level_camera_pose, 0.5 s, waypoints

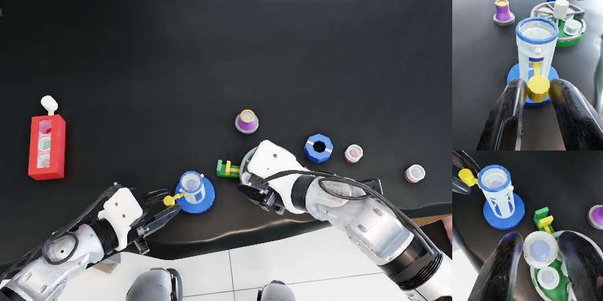R 38 615 183, -63 67 39, 52 -2 86, 27. L -94 660 155, 73 42 53, 59 -1 -81, 16. Camera 723, 0 94 35, 100 0 0
R509654296437567539552498586027 L477665289573542553559499419016

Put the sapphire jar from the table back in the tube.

R493650294433572515524501597000 L477665289573542553559499419000
